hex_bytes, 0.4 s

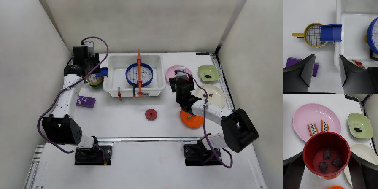R 247 792 572, 19 27 95, 92 -38 -7, 74. L -266 689 596, -3 61 79, 100 -3 5, 46. Camera 959, 0 85 52, 100 0 0

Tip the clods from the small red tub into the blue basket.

B4972B9599A77C851E9E780080080080080080078A
